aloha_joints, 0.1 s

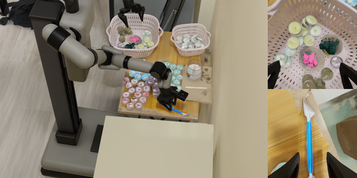R joints 22 -42 -8 -113 -40 80 8, 513 -104 33, 34 -14 -93, -34 -94 2, 40. L joints -75 113 -108 -122 34 3 -29, 247 325 157, 34 -37 -86, -75 -67 -1, 89. Torso joints 622. Base. Camera 560 -1401 1782, -11 61 -78, 98 18 0
[-1.308, 1.965, -1.886, -2.124, 0.591, 0.052, -0.505, 0.99, 0.388, -0.740, -0.145, -1.973, -0.703, 1.395, 0.145, 0.44, 0.622, 0.000, 0.000, 0.000]

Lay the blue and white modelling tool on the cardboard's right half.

[-1.308, 1.965, -1.886, -2.124, 0.591, 0.052, -0.505, 1.00, 0.388, -0.758, -0.123, -1.950, -0.734, 1.367, 0.108, 0.35, 0.622, 0.000, 0.000, 0.000]
